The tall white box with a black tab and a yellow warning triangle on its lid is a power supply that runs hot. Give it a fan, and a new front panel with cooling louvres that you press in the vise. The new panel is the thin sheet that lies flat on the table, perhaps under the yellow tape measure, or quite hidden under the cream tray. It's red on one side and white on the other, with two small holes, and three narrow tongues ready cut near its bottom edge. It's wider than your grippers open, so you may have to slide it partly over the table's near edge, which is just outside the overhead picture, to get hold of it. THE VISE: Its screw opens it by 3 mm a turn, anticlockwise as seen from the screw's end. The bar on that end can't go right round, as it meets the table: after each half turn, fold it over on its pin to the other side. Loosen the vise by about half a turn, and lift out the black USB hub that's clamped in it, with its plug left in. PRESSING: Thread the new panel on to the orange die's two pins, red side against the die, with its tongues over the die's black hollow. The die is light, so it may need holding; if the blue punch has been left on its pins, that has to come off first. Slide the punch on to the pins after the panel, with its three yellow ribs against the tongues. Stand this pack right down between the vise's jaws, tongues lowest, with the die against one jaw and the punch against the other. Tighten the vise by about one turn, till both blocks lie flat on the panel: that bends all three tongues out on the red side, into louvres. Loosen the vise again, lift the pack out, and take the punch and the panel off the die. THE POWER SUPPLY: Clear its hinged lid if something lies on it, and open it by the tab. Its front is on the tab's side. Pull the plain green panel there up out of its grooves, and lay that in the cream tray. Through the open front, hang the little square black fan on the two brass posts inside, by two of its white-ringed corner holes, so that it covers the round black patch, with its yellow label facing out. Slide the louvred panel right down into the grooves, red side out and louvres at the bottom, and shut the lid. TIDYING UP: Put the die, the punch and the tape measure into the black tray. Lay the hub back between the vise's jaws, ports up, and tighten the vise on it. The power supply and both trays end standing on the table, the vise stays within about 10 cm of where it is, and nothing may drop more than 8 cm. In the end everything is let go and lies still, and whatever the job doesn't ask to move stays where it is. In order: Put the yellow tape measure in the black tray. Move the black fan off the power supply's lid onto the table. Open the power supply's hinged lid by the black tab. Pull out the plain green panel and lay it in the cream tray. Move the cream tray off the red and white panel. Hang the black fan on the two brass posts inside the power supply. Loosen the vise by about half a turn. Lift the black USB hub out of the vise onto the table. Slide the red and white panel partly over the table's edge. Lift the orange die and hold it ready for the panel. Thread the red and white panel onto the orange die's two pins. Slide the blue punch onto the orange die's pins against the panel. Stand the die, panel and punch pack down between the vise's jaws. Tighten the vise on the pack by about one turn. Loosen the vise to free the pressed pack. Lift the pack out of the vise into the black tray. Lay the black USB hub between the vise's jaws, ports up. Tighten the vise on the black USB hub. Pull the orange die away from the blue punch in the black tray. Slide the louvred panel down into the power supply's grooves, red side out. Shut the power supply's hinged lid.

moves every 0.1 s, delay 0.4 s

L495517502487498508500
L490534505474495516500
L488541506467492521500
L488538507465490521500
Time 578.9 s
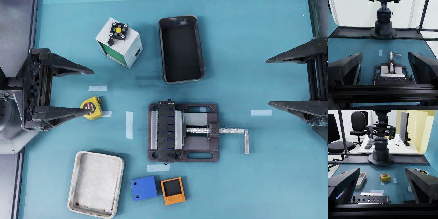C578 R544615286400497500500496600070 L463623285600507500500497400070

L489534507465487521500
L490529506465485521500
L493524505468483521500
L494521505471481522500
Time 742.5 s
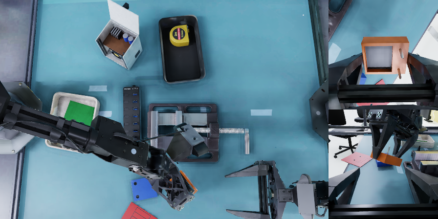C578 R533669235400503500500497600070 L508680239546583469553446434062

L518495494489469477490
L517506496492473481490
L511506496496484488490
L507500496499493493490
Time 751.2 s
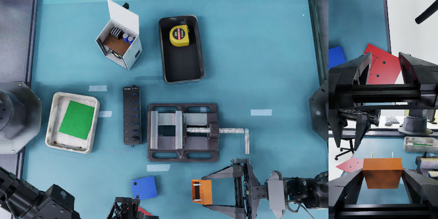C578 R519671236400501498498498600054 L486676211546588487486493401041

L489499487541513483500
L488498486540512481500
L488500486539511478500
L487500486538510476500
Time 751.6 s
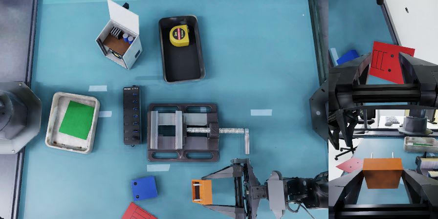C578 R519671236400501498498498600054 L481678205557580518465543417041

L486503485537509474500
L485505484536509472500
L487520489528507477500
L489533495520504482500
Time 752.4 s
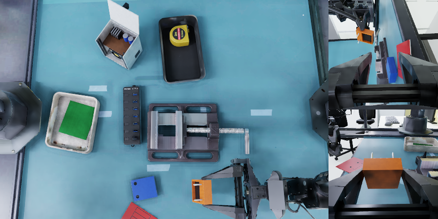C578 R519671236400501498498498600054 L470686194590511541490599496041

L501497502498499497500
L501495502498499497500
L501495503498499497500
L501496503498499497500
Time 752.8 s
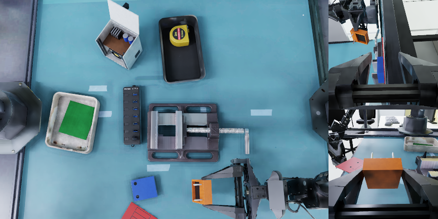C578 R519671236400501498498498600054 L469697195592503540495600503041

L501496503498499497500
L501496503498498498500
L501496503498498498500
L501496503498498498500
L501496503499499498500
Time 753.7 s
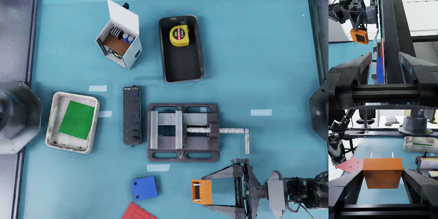C578 R519671236400501498498498600054 L469697194592503540496600502041

L501495504499498498500
L501496504499498498500
L501495504498498498500
L501495504498498498500
L501496504499499498500
L500495503499499498500
L501495504499499497500
L501495503499498497500
L501495503498499498500
L501496504
L500495503498499498500
L501495504499498497500
L501495504499498497500
L507495507499498498500
L513494509
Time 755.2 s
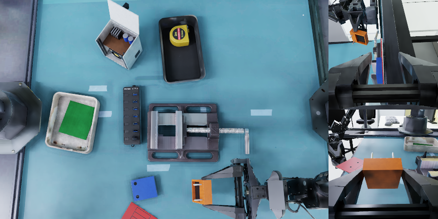C578 R519671236400501498498498600054 L469697194592503540496600502041

L517494511498498498500
L517493513498498498500
L514493512499498498500
L509492508499499497500
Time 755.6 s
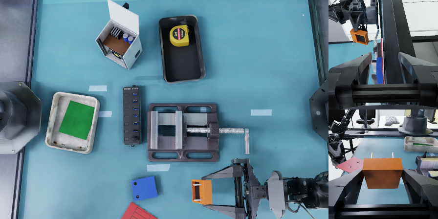C578 R519671236400501498498498600054 L470697194592503540496600503041

L508491507498499497500
L508492507498499498500
L510492509498498498500
L510491509498498497500
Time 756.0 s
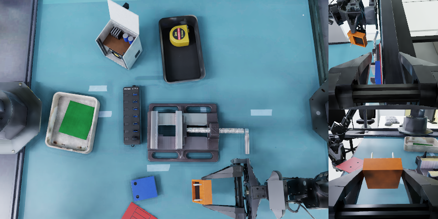C578 R519671236400501498498498600054 L474698197591503540495600503041

L509490508498498497500
L506491508498498498500
L504491506498499498500
L503490505498499497460
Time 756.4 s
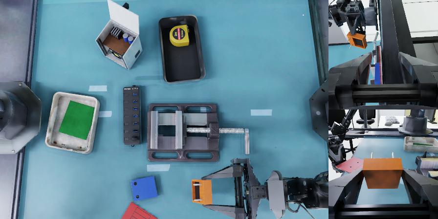C578 R519671236400501498498498600054 L476698197592503540495600503041

L503489505498498497460
L503489505498498497474
L503490505497498497493
L502492506497498498500
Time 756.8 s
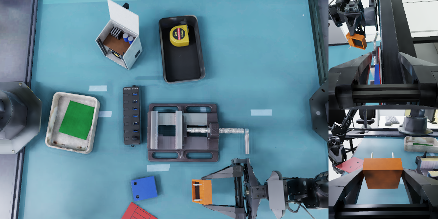C578 R519671236400501498498498600054 L478698198592503540495600504034

L502493506497498498500
L502493506497498498500
L502493506497498499497
L502493506497498498497
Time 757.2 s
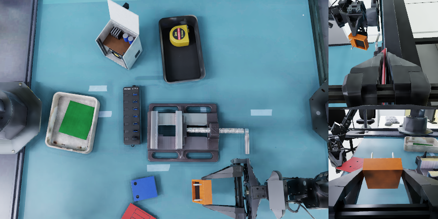C578 R519671236400501498498498600054 L478697198592502539497600504004

L502493506497497498497
L502493506497498498497
L502493506497498499497
L502493505497498498497
L502492506497498498497
L502493506497498498497
L502493506497498498497
L502493505497498498497
L502493506497498498497
L502481506497498498497
L502469506497498498497
L502460506497497498497
L503453504497498498498
R499506500500500492490 L503453505497498498498
R498513500500501485490 L502453505498498498498
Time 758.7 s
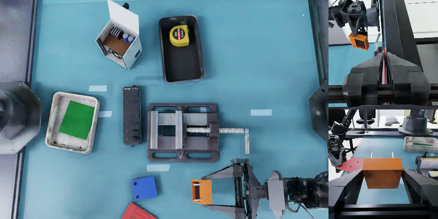C578 R519671236400501498498498600054 L478696198592502539496600504003

R497514499500501481490 L502456505498498497498
R497516498500501480490 L502459506497498497498
R495515498499502481490 L498462528498496500498
R495515498498502481490 L494462550499494502498
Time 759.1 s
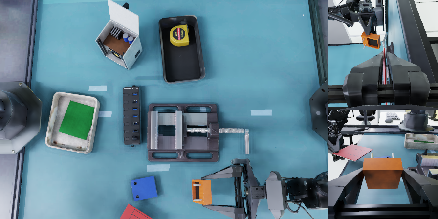C578 R519672236400507498498497600054 L478685198592503539495600503003

R496511498498501487490 L493467557500486515498
R496509499498501493490 L493473555500479527498
R497508499 L494478547496478535498
R498508498 L494481542492479538498
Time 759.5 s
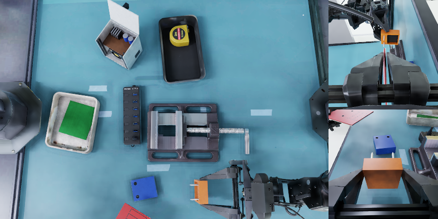C578 R518679236405531500499497600054 L477675202591504540494600504003

R499507498 L497481535485483539498
R498505499 L500482532481485539498
R498503499 L507481527475489537498
R498502499 L511480524471492535498
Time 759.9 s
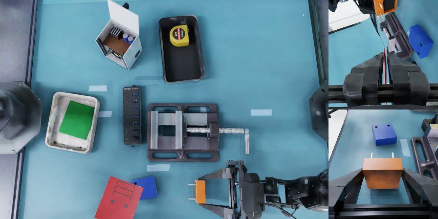C578 R518682235408539500499498600054 L474669219574533558458591503003

R499502499 L517481517466498531498
R498502499 L521480512463501527498
R499502499 L525481504461506522498
R499502498 L528482500459510518498
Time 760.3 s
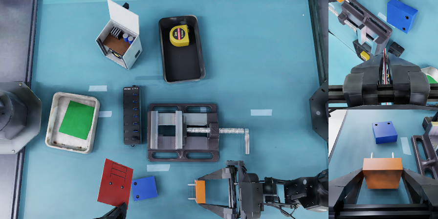C578 R518683235408540500499498600054 L474667228538574556419556480003

R499502499 L532481495457513511498
R498502499 L534481493456514506498
R498502499 L539485490455514500498
R498502499 L544492488455514496498
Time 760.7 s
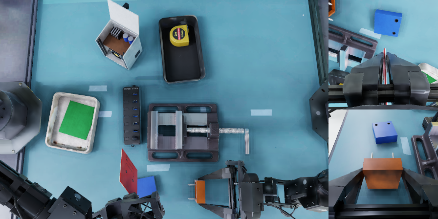C578 R518683235408540500499498600054 L481663231507598518404512473003

R499502499 L541513490466508496498
R499503499 L537530492477503497498
R499502499 L522536493487500499498
R499503499 L509536495493499501498
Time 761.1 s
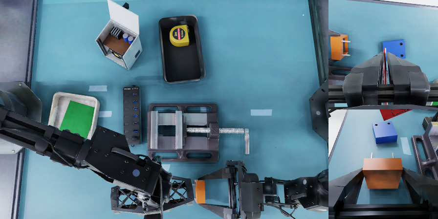C578 R518683235408540500499498600054 L492658228498594467400496495003

R498502499 L502523497496498501498
R499503499 L499515500498498502498
R499503499 L498509501498498502498
R499503499 L497508500498498502498
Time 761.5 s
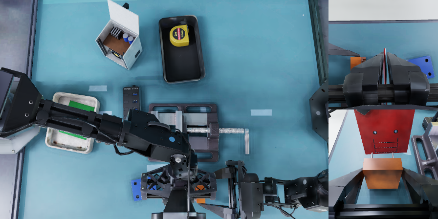C578 R518683235408539500499498600054 L503668226498583445400500502003

R499502499 L498506501498498502498
R498502499 L497506500499499503498
L496507501499499503498
L496506501499499503498
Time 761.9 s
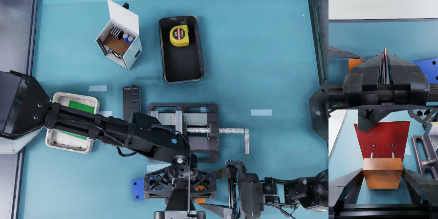C578 R518683235408539500499498600054 L504673225499583444400501502003

L496506501499499503498
L496505501499499503498
L496506501499499503498
L496506501499499503498
L496506501499499503498
R497500501 L496506503497499503498
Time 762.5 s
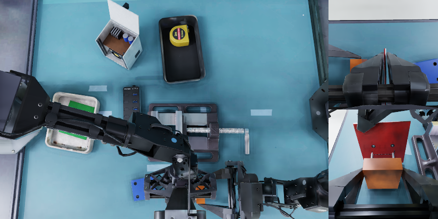C578 R517683235408539500499498600054 L504673225500582443400501502003

R494500502 L496507504495499503498
R493501503 L496507504495499503498
R493501503 L496506502497499503498
R493500503 L496506501499499503498
R493500503 L496506501
R495500502 L496506501
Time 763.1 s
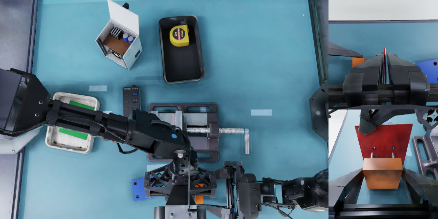C578 R516683235408539500499498600054 L504673226500580440400501501003

R498501500 L496506501
L496506501
L496506500
L496506500
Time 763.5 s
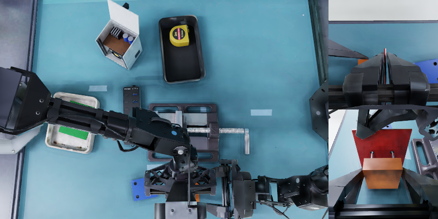C578 R514683236408539500500499600054 L504673226500579439400501501003

L495506500
L496506501
L496506501
R500502500 L496506501
R500504501 L495506500
R500506500 L495506500
R500507500 L496506501
R500505500 L496506501
R500500500 L496506501
R500500500500500500490 L496506501
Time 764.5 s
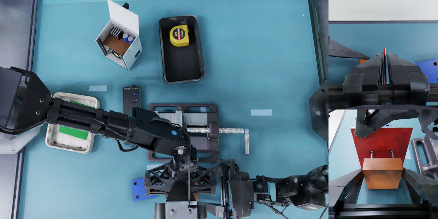C578 R513685236408540500499498600054 L504673226500579439400501501003

L495506500
L496506501
R498500499 L496506501
R497500499 L496506501
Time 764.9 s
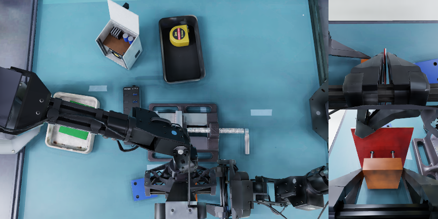C578 R513685236408539500500499600054 L504673226500579439400501501003

R494500499 L496506501
R493500499 L496506501
R493500500 L496506501
R493500500 L495506500
R493500500 L495505500
R494500499 L496506501
R496500500 L496506500
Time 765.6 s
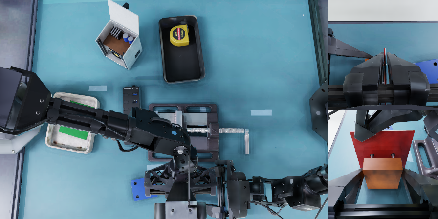C578 R511685236408539500500499600054 L504673226500579439400501501003

R498501500 L496506501
L496506501
L496506501
L496505501
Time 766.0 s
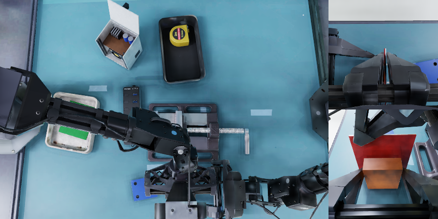C578 R509685236408539500500499600054 L504673226500579439400501501003

L496506501
L496506501
L496506501
L496506501500500503518
L496506501500500503518
L496504501499499502513
L497500499
L498498499
L499496499
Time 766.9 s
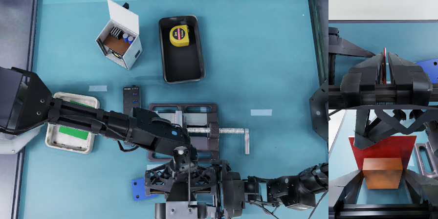C578 R508685236408538500500499600054 L504675226499580440400500501012

L498496499
L498486499
L499477500
L500468500
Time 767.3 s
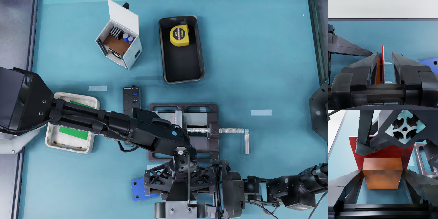C578 R508685236408538500499499600054 L504676226499580440400499501019

L503458499
L488463502507511491540
L472474505515523484540
L464485504521532480537
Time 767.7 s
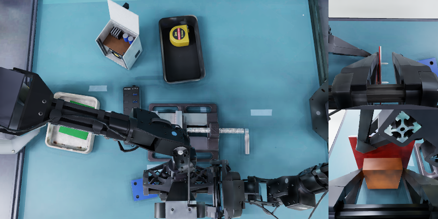C578 R508685236408538500499499600054 L502675226496580440400496501019

L462494502523535479518
L466500504524535479507
L470502507525534479500
L472505506525534479500
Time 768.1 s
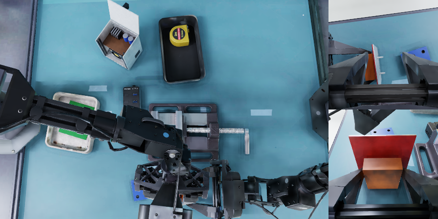C578 R508685236408538500499499600054 L497668229496586450402506518057

L474508506525535478500
L477514505525535478500
L478519505525536478500
L480526505522532481500
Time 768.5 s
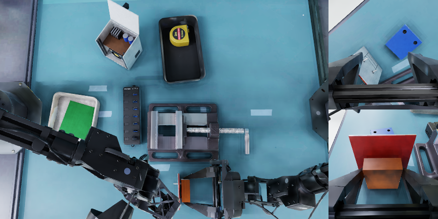C578 R508685236408538500499499600054 L484671231503598478424516562069

L483528505519528484500
L490518503511516490500
L496506502505507495500
L499501502
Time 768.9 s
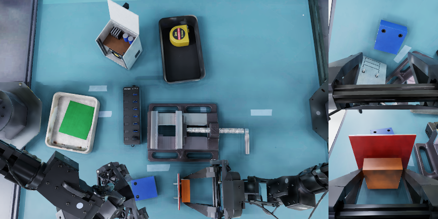C578 R508685236408538500499499600054 L475679233524597503462507592069

L499500503
L499499502
L499500502
hold
